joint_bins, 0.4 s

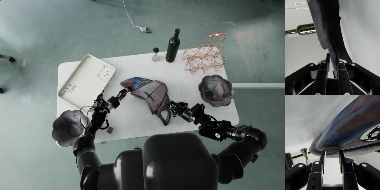R joints 30 -41 3 90 -103 -26 -2, 357 -144 72, 68 62 -40, -52 79 33, 26. L joints -28 11 -45 -40 70 -26 -34, 477 119 76, 68 -71 -19, -3 23 -97, 14. Camera 74 49 1166, 31 -1 -95, -8 -100 -1

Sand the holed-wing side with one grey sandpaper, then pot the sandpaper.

125 130 133 126 125 130 129 0 128 128 128 129 129 129 126 0
